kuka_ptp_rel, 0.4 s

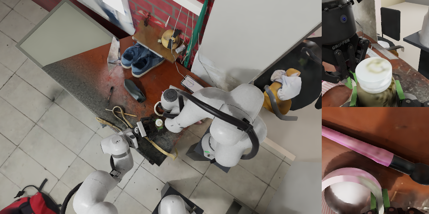R joints 20 1 -21 -166 -1 167 76, 341 -235 24, 0 0 -100, -97 -26 0, 10. L joints 40 54 -57 -132 -38 131 142, 334 -128 86, -48 -84 -24, -87 49 0, 48. Camera 215 40 1373, 13 -19 -97, -82 -58 1

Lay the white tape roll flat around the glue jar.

R: PTP_REL {A1 0.18, A2 0.97, A3 0.42, A4 0.11, A5 1.71, A6 0.79, A7 -1.07}
R: GRIP(0.1)
L: GRIP(7.5)
